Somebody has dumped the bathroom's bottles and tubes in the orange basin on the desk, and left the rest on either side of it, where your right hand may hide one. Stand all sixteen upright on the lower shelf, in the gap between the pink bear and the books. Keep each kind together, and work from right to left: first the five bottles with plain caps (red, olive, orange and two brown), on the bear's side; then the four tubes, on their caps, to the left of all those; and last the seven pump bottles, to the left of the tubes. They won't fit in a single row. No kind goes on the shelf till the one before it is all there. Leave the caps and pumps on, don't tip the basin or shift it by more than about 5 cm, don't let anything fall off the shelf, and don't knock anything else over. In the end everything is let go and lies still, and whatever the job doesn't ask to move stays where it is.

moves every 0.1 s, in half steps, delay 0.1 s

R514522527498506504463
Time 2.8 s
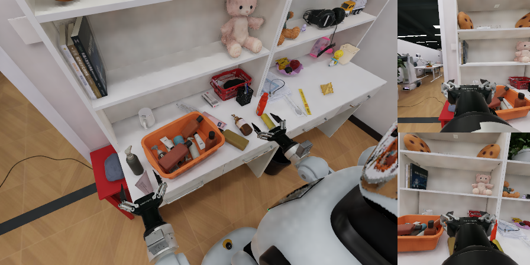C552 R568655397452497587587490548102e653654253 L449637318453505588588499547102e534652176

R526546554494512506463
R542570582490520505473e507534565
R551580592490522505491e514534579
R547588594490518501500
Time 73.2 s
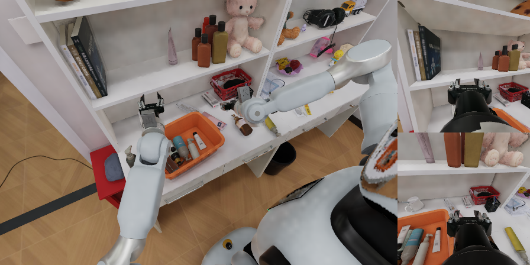C552 R531670430476560577594496533056e630581380 L447627403476509597597500524056e452648243

R401576412483480493500 L425554408498464500500
R403576412481482492500 L427556406496464498500
R410586415479484492500 L425554404496462498500
R414590417478486494500e424566502 L431552404496462498500
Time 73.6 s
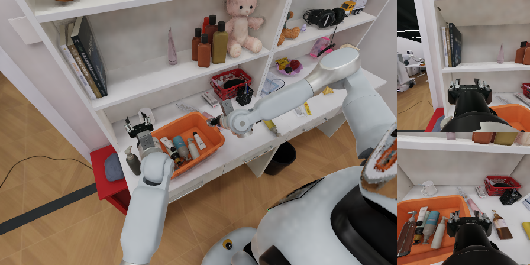C552 R514686413471570565589496545056e615589383 L430639384450511586587500550056e455652229

R443604433476496494500e440580497 L432554400496462496500
R464612445474504494500 L432552396496462496500
R480568470486502495500 L440548401496464496500
R485520487 L445544405498466494500e542528471
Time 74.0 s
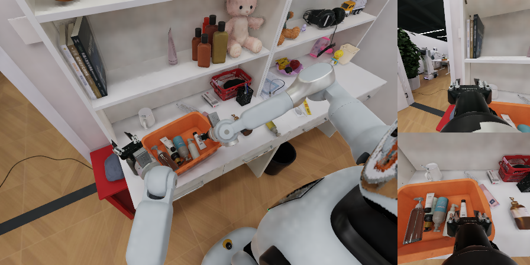C552 R505705402473581552589500546056e605601383 L415650364429515569569500572056e460655221

R489498493 L472524448500480496500e533524487
R489498491 L493510483500494498500
R489498491
R492498493
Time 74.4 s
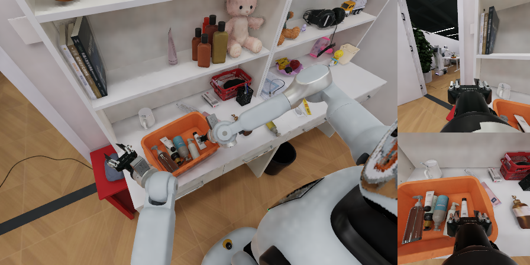C552 R505707401473581552589499546056e603602383 L409654354422517560560498580056e465658218

R496498498
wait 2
R489518509
R482538521
R488546525
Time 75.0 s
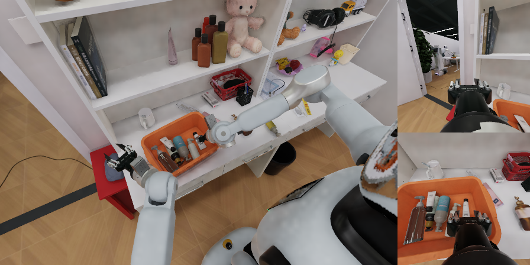C552 R502708402472581552588500547056e602603382 L409654354422517560560498580056e465658218

R494546524
R494540522
R496536520
R499532518e498526494
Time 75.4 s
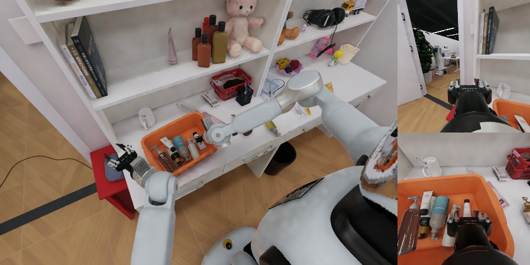C552 R499715406472581552588500547056e598607381 L409654354422517560560498580056e465658218

R499530516e498526494
R497528512
R495522514
R499514508498500500460
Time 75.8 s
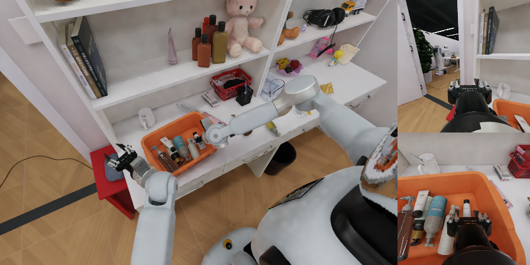C552 R498720409472581552588500547056e597611380 L409654354422517560560498580056e465658218

R504508504498500500460
R504504502500502500460
R508504503500502500470
R506504502500502500470
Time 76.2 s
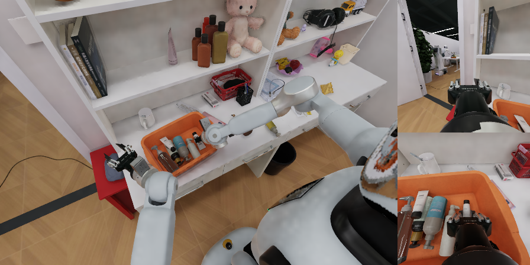C552 R497721410472581551588500548030e596612380 L409654354422517560560498580056e465658218

R506504500500500500470
R506488500
R506470500
R506450506
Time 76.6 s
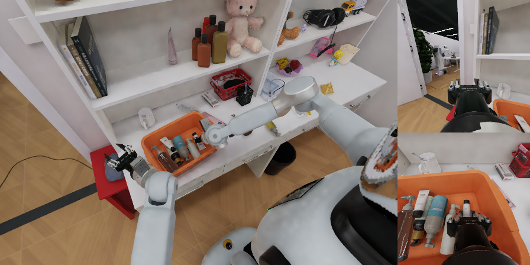C552 R497720409472581551588500548030e597611380 L409654354422517560560498580056e465658218

R503440510
R503430508
R505422508e528478506
R503446508e522492504
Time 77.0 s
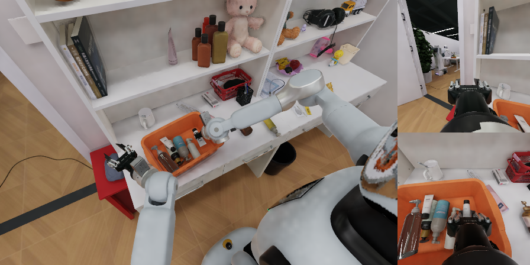C552 R497709409472582551588500548030e599606382 L409654354422517560560498580056e465658218

R501480508
R506498506
R508500507
R508500507
R508498507
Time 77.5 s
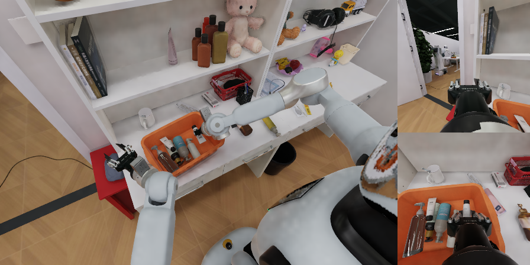C552 R497704409472581551588500548030e601605382 L409654354422517560560498580056e465658218

R506500506
R502500504
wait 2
R493488508508482501490
R487476511518464501490
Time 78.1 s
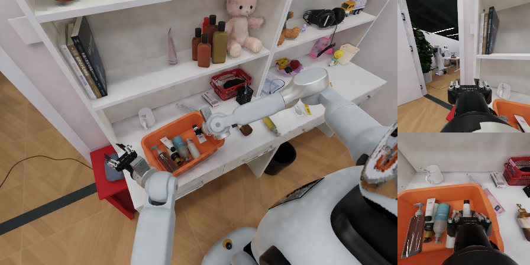C552 R497704410470580551587500550030e603604382 L409654354422517560560498580056e465658218

R489462515528448502490
R485454513532438501490
R491446515534436497490e558460503
R491438517535436493490e556458500
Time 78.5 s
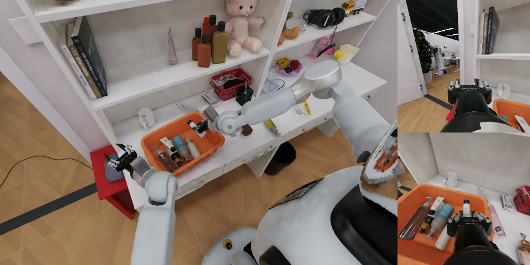C552 R492695413449569551561487578030e611597383 L409654354422517560560498580056e465658218

R493432517537438489490
R492426521539440487490
R494422520542442481490
R500422524544444477490
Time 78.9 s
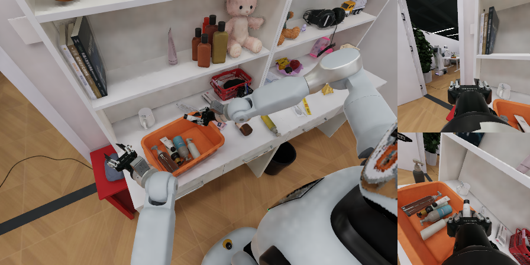C552 R489681416432561540518460590030e619586383 L409654354422517560560498580056e465658218

R500418524546446474490e509424489
R502416526549450470490e501424486
R502416524549454468490
R500418522551456464490
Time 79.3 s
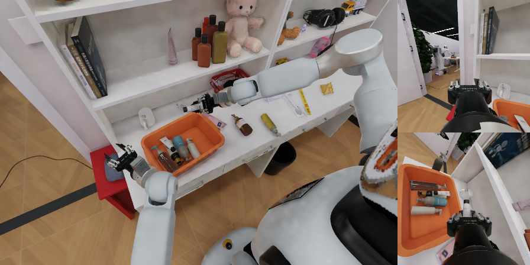C552 R490665420430563534474434570030e620570380 L409654354422517560560498580056e465658218

R495418512551458460490
R497418514553460458490
R497420516556462456490e455414460
R501424516556466454490e453420456
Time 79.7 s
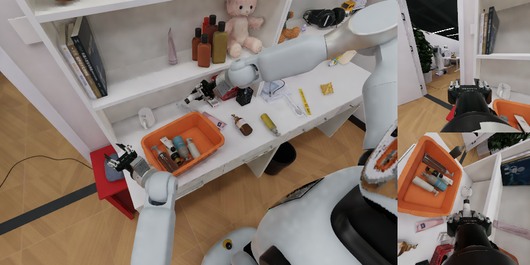C552 R491649424439569539438428531030e613551373 L409654354422517560560498580056e465658218

R501426516556472454490
R501428516558474452490
R501432516558478450490
R502434520558480450490e430446442
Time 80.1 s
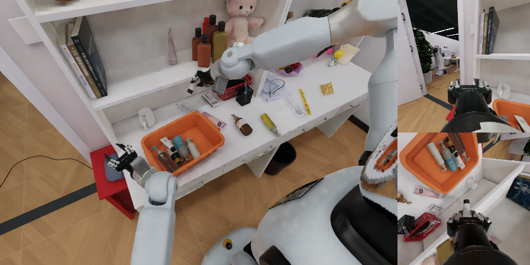C552 R492636429451569554417445495030e604537364 L409654354422517560560498580056e465658218

R502436526560484451490e432464450
R500442528560488453490
R482462555547490464490
R471478586534494473490e444538518
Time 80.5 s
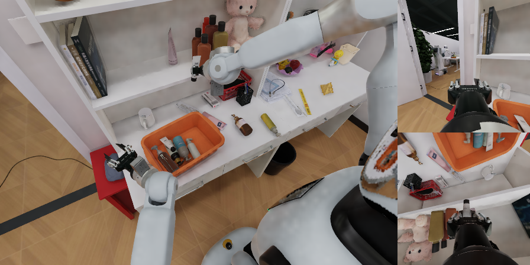C552 R493622437467553578406488468030e589529354 L409654354422517560560498580056e465658218

R465496612517500485490e471570558
R455514611
R466506606
R473502590e490568545
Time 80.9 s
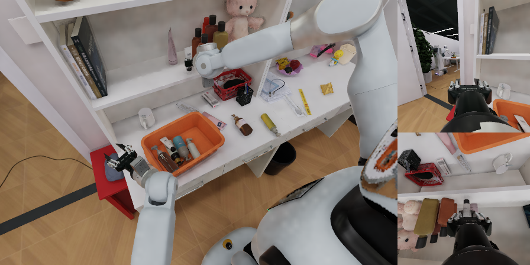C552 R486622457470548582406501466030e580540360 L409654354422517560560498580056e465658218

R471504564e495564542
R480514553
R489512541
R488514529
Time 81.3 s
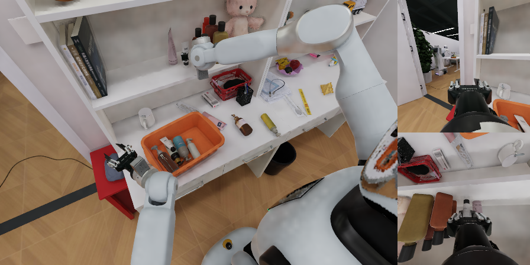C552 R482623470471548583406501466030e578551367 L409654354422517560560498580056e465658218

R485516511e502536520
R486516499e510534521
R494516496
R502510502
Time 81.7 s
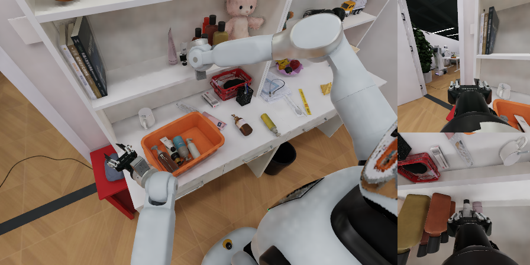C552 R480626473470547583406501466030e578557370 L409654354422517560560498580056e465658218

R502510498
R500508498e508508507
R500508498e508508507
R500508498
